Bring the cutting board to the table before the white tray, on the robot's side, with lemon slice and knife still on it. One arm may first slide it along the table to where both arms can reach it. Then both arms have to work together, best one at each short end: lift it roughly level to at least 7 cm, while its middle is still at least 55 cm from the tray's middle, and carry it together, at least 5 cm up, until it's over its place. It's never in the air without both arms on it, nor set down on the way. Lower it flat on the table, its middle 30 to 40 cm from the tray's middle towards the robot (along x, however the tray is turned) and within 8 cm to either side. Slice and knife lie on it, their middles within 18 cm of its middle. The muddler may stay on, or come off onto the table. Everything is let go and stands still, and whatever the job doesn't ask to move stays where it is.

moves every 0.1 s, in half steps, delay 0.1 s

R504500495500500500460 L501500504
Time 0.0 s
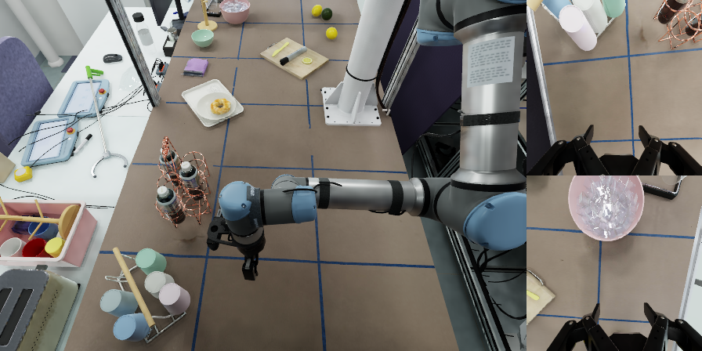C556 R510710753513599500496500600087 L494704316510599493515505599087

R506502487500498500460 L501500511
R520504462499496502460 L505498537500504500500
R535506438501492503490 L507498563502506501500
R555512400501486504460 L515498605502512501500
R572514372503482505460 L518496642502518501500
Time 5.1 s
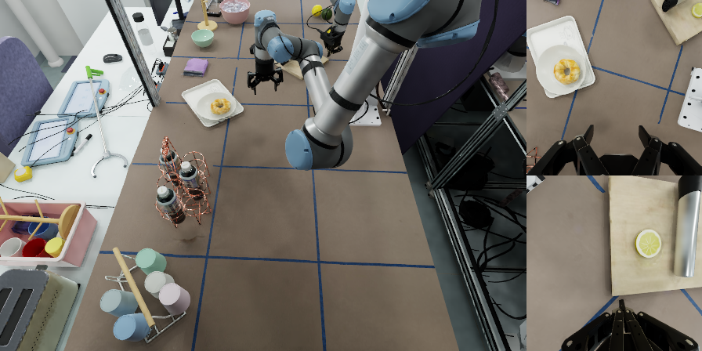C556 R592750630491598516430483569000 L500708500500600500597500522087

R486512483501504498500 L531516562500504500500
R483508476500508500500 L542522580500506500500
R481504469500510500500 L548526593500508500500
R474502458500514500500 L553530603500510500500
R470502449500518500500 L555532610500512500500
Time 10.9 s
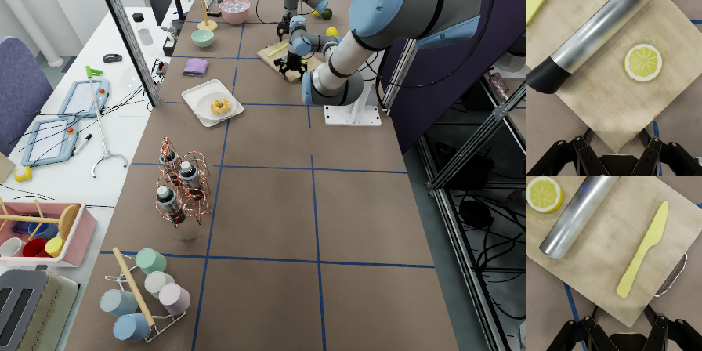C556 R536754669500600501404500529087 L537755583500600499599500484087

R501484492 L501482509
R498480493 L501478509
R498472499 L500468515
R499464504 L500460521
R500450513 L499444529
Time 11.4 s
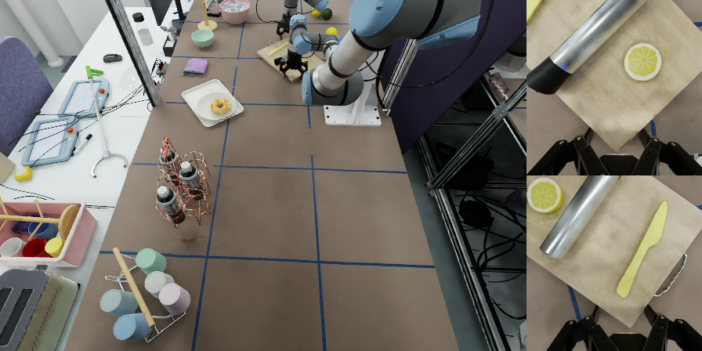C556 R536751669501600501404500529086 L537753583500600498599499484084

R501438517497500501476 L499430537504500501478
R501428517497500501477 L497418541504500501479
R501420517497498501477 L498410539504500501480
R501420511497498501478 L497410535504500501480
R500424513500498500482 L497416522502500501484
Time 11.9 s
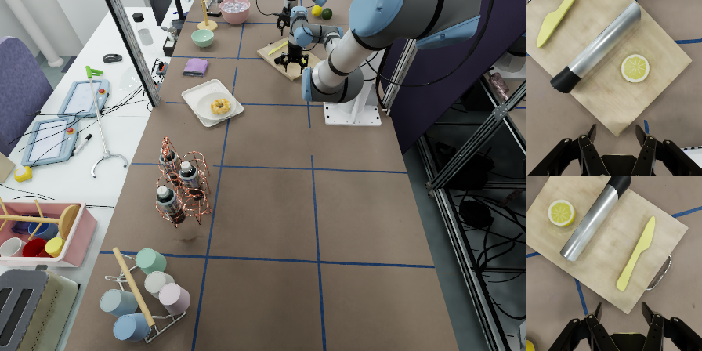C556 R536742671500600500404500528074 L538743588500600500599500484072

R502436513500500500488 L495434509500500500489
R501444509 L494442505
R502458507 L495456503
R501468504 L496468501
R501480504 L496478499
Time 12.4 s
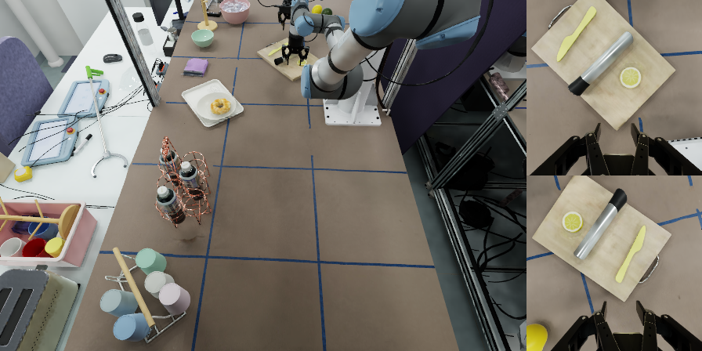C556 R536733673500600500404500528062 L538734589500600500599500484062

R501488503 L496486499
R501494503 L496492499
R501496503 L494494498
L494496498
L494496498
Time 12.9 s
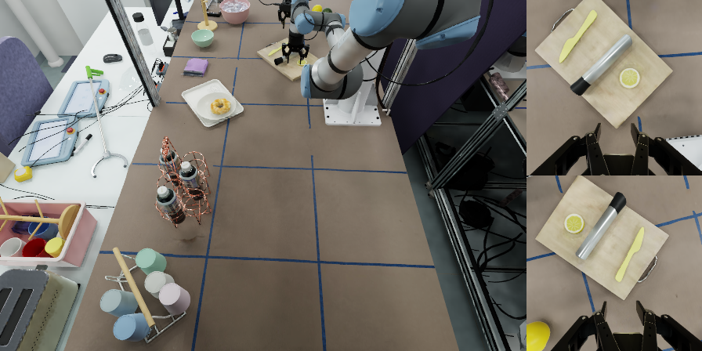C556 R536732673500600500404500528062 L538733589500600500599500484062

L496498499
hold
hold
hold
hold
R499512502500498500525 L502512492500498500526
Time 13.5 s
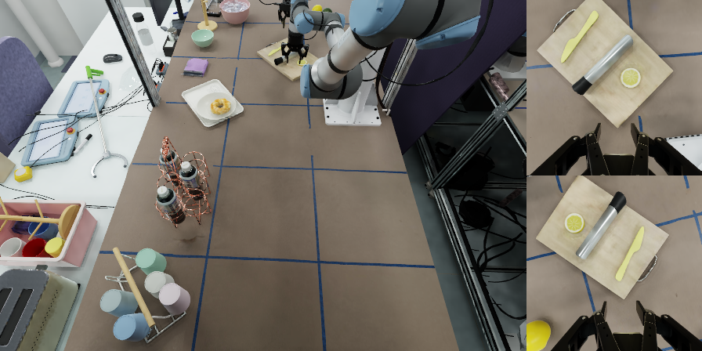C556 R536732673500600500404500528062 L537732589500600500599500484062

R497522503500498500525 L505522483500496500526
R496540507500496500525 L506540475500496500526
R494552506500494500525 L509556465500494500526
R492566506500494500517 L508568467500496500519
R494574505 L511578472
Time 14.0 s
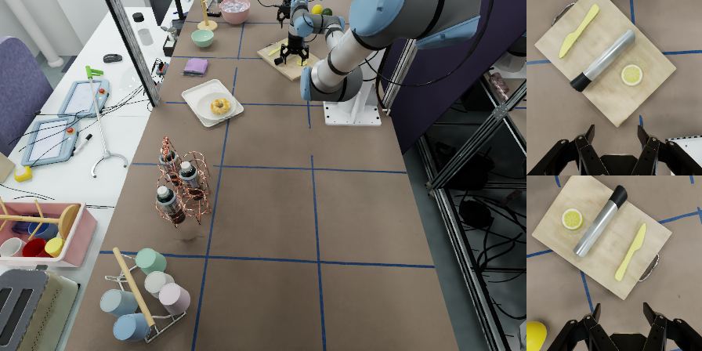C556 R536736674500600500404500527086 L537737586500600500599500486087

R495580503 L508582482
R496582499 L507588485
R497578497 L505586491
R499576497 L504582493
R497564495 L506572495
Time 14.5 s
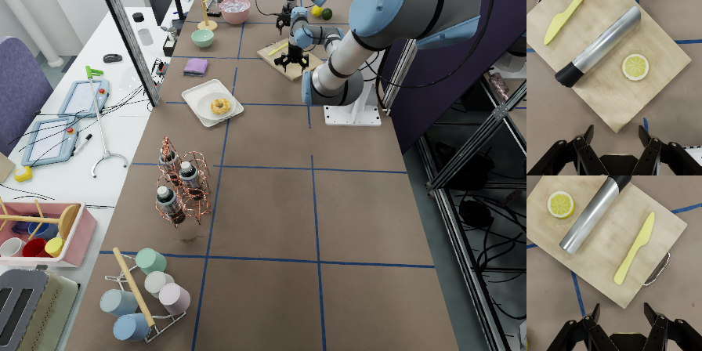C556 R535748675500600500403500526087 L538748584500600500599500487087

R498556493 L505562497
R499542491 L505548504
R498532487 L506536508
R497522484 L508522515
R495514482 L507514517
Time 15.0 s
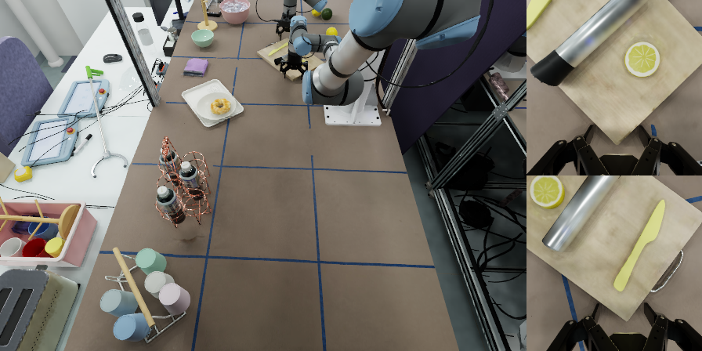C556 R535755674500600500403500526087 L538756584500600500599500487087

R495508482 L507506517
R497504482 L507502517
R498502487 L506500513
R497500489 L507500511
R497500489 L506500506
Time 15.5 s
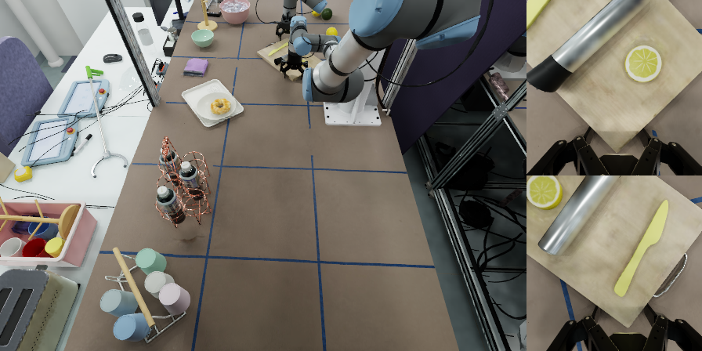C556 R535756673500600501403500526087 L538756586500600500599500487087

R497500489 L505500506
R497500489 L505500504
R497500491 L505500504
R497498491 L505500504
R497498491 L505500504
R497498489 L502498507
R498498487 L501496509
R498496487 L501494509
R498496487 L501490511
R498492487 L501486511
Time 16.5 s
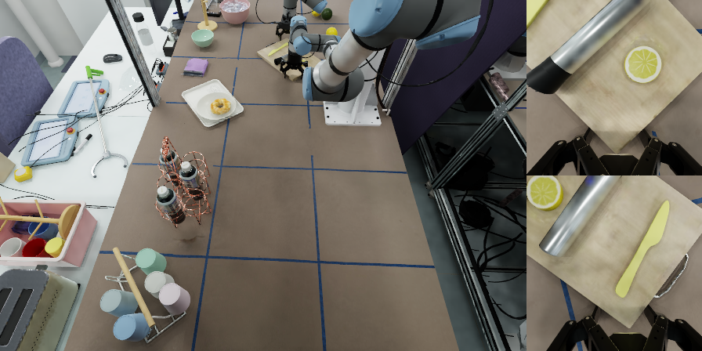C556 R535755672500600501403500526087 L538756586500600499599500487088

R498490487 L501484511
R500492487 L501484511
R499492489 L500484513
R499494489 L500486513
R497496489 L500486513
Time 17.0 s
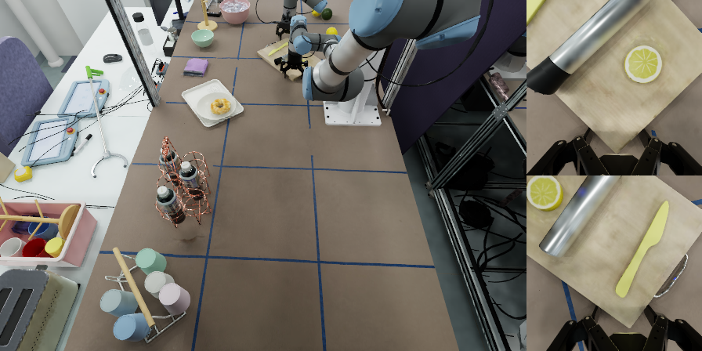C556 R535755672500600501403500526087 L538756586500600499599500487088

R497496489 L500488513
R497498489 L500488513
R497498489 L500488513
R497498489 L500490513
R497496489497500501484 L500486513502498501484
R497494489497500501484 L500482513502498501484
R497492489497500501484 L500480513502498501484
R497490489 L500478513
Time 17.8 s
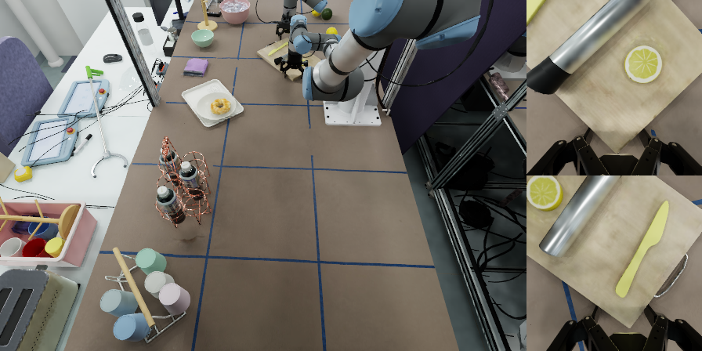C556 R535754672500600501403500526087 L538755586500600498599500487087

R497486489 L500474513
R498482487 L501472515504500501477
R497474489 L501464515504502501477
R497466489 L500458515504502501477
R497450489 L499444516
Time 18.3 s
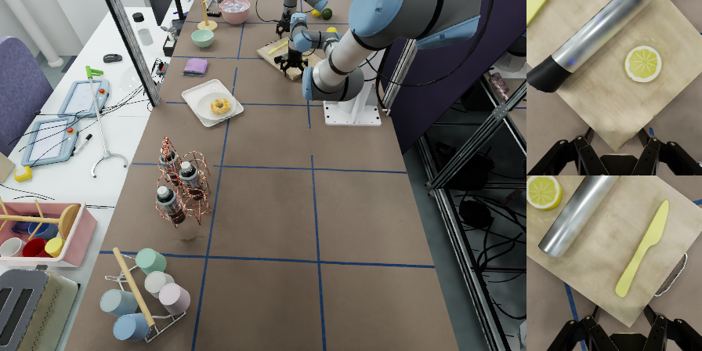C556 R535752673500600502404500527086 L538752586500600498599500487085

R495438488 L499434516
R495428488 L499424516
R495420488 L499416516
R495420488 L501416515
R497422489 L501416515
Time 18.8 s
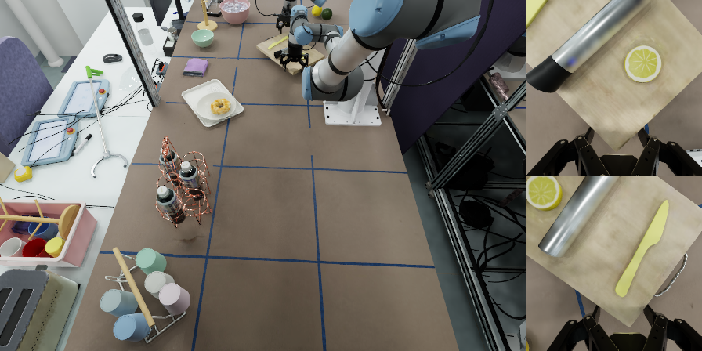C556 R535743673500600501404500527086 L537743587500600498599500487085

R497432489 L501424515
R498442487 L501432515
R498456487 L501446515
R498466487 L502456513
R498478487 L502468513
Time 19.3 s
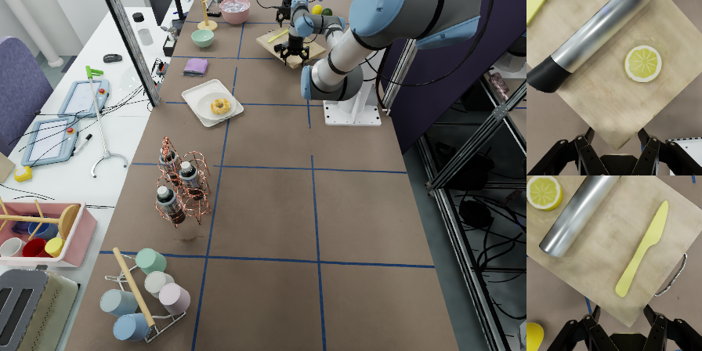C556 R535734674500600501404500527085 L537735587500600498599500487085

R498486487 L502476513
R498490487 L501482515
R500494487 L503484516
R500496487 L503486516
R498496487 L504486514
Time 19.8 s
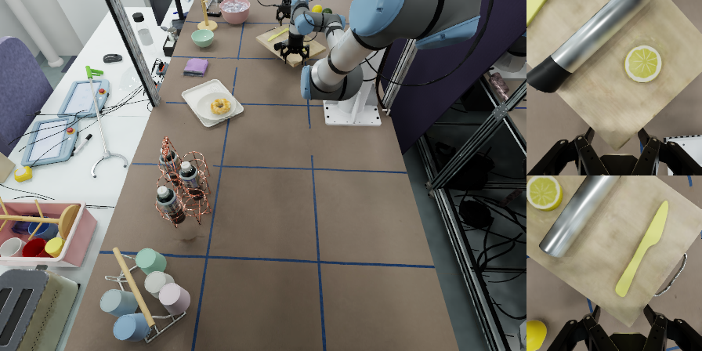C556 R535733674500600501404500527085 L537733587500600498599500487085

R498496487 L502488513
R498496487 L502488513
R497494482 L501488511
R498494479 L500486506
R499494464 L497486491
R498494447496502499490 L491488474504504499490
R496494419496504501490 L483492446504506499490
R495494396496506501490 L476492423504508499490
R497496371496508501490 L468494397502512501490
R497496352496510501490 L463494379502514501490
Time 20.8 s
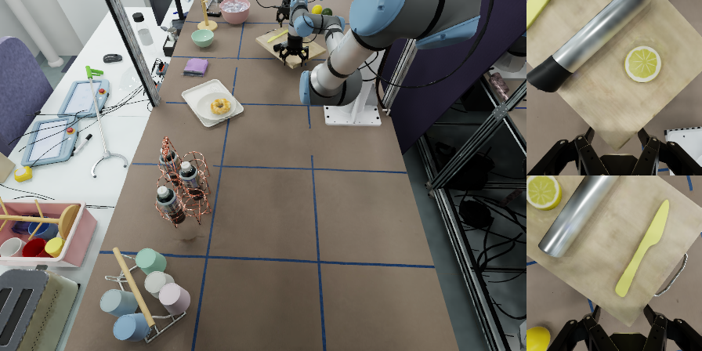C556 R535733666500600502404500529085 L535733579500600499599500484085

R497496337496512501490 L459494365502514501490
R498494327497514501490 L458494356503516499490
R498494323497514501490 L457494352504516499490
R499494319497514501490 L458492350504516499490
R497494319496514501490 L458492350504516499490
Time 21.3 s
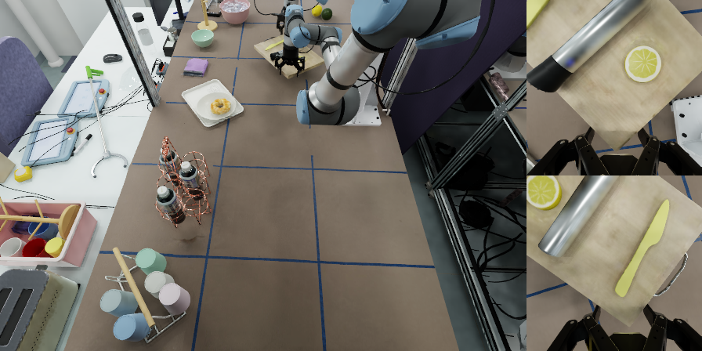C556 R534733644500600502407500536085 L528733557500600498597500477085

R498494317496514501490 L458492350503516499490
R498494317496514501490 L457492352503516499490
R498492317496514501490 L459494353503518499490
R498492317496514501490 L459494353503518499490
R498492315496514501490 L459494353504518499490
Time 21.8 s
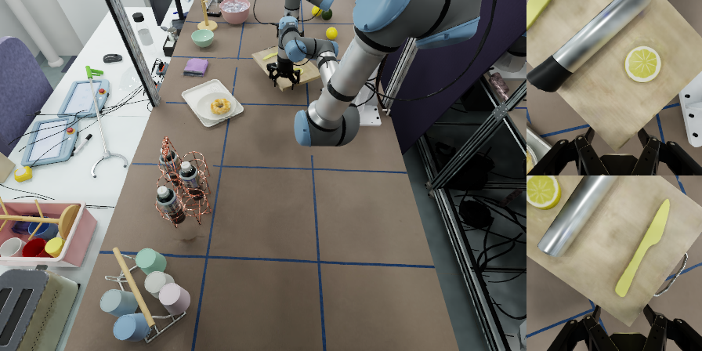C556 R534733619501600502410500544085 L521733533500600498595499469084

R500492315496514501490 L461494353504518499490
R500494317496514501490 L460494355504518499490
R500494317496514501490 L460494357504516499490
R499494319497514501490 L461494359504516501490
R498496327497514501490 L462496368504516501490
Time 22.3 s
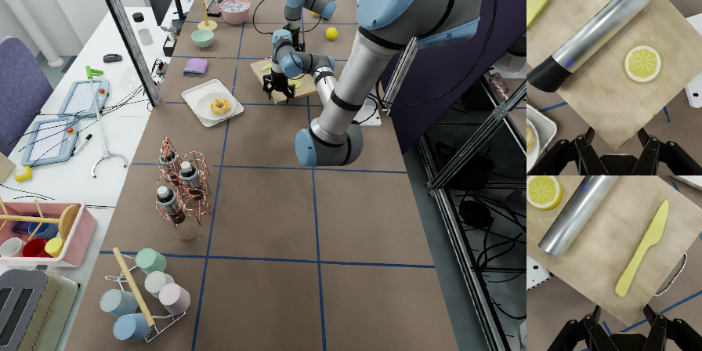C556 R534733594501600502414500551085 L514733509500600498592499461084

R499498338497514501490 L466496378504516499490
R499502359496512501490 L471502399504514499490
R499506378496510501490 L478506417504512499490
R498516407496506501490 L486516445504508499490
R499524430 L492524466504506499490
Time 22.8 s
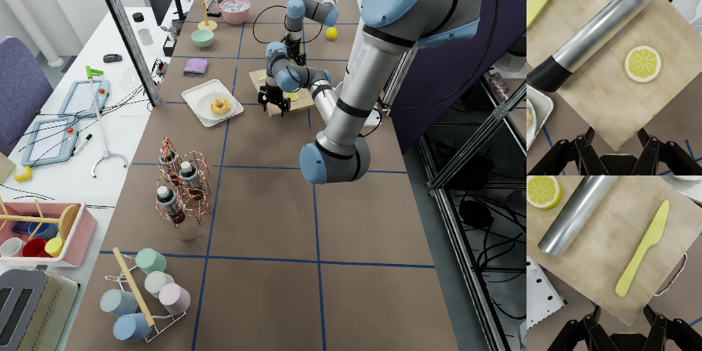C556 R534734574501600502417500556085 L508734491500600498590500456084

R499542451 L499544485
R498558466 L503562497
R498570472 L505576504
R501580477 L508586509
R500574479 L507580511
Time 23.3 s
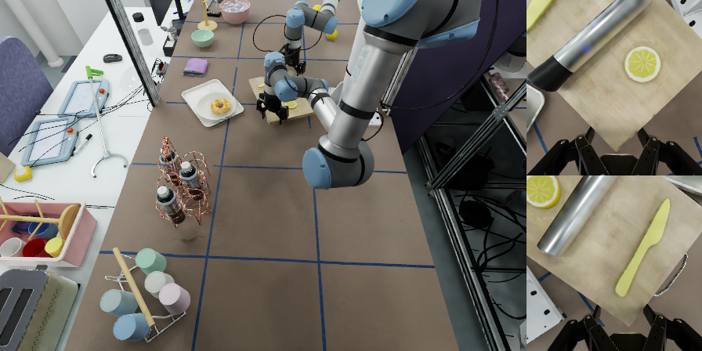C556 R534743571501600502418500557085 L507742488500600499589500455084

R500566481 L506572513
R499552483 L508558513
R499540483 L508544513
R499524483 L508530515
R501512484 L508516515
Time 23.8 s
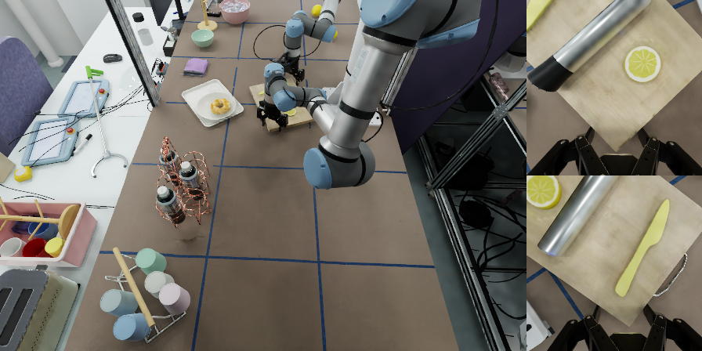C556 R534752570501600502418500557084 L507752487500600499589500455084

R501504484 L508508515
R500498485 L508502515
R499496485 L508500515
R499496485 L506498514
R499494485 L506498514
R499494485 L508498515
R499496485497500501514 L507500517503502499514
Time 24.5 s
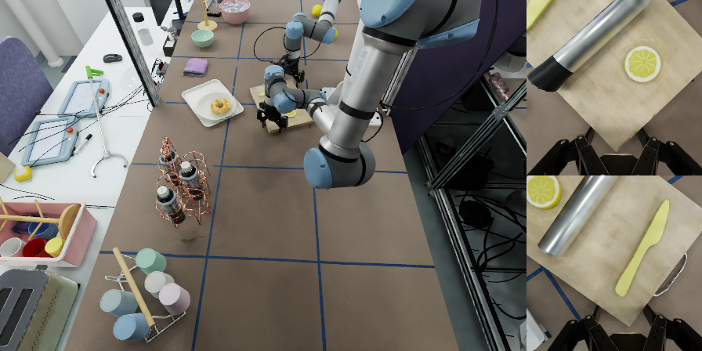C556 R534754570501600502418500557084 L507753487500600499589500455084

R499498485 L507502517
R499498485 L508504515
R499500485 L508504515
R499498483 L508504515
R500500500500500500500 L500500500500500500500
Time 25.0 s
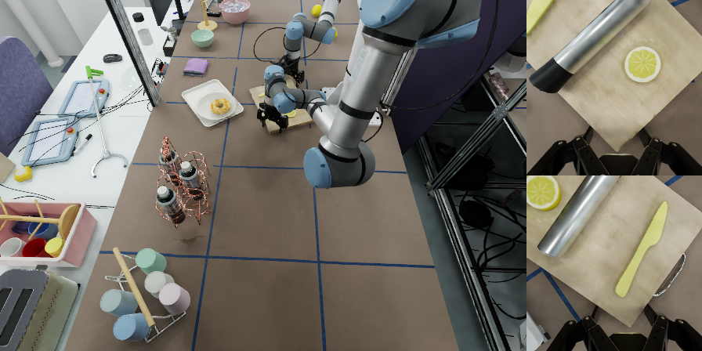C556 R533754570501600502418499557087 L508753488500600499589499454087

hold
R501500503 L501500498
R501502503 L499502496
hold
hold
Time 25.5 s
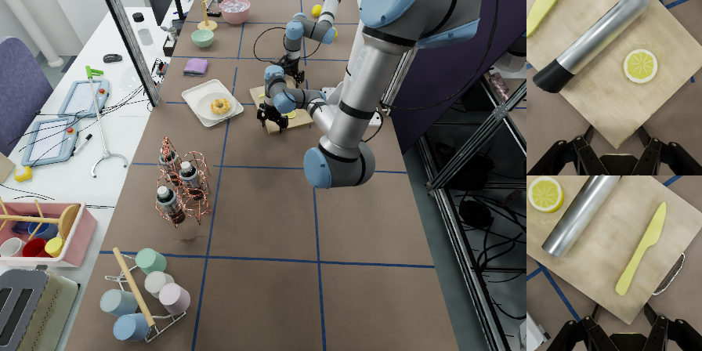C556 R534754571501600502418499557087 L508754488500600499589499454087

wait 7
R503498503 L499498497
R504498508 L495496494
R507486511 L495486490
R508476513 L494476487
R508448513 L495448490
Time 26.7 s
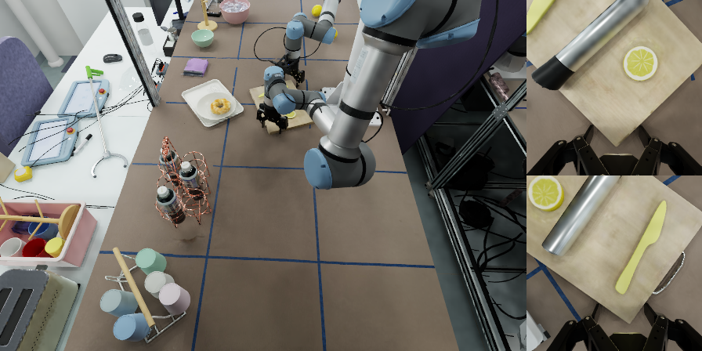C556 R534753571501600502418500557087 L507753486500600499589499454087

R507426511 L495424490
R505410510 L496410492
R501402509 L497400495
R502412507 L497412495
R502426507 L499426496
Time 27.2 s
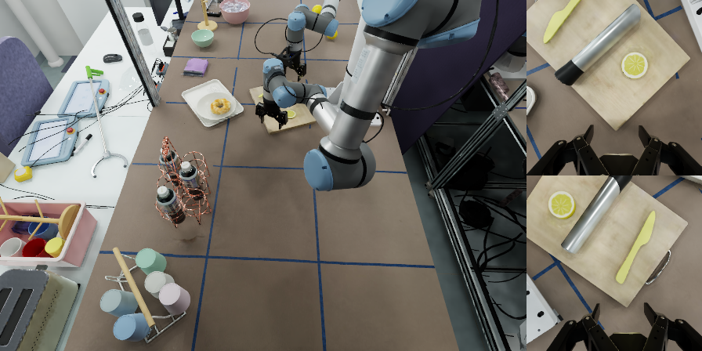C556 R535742572501600502418500557087 L506742485500600499589499454087

R501448504 L499450497
R499468504 L501468498
R499482504 L500482500
R497490501 L500490500
R497494501 L500494500
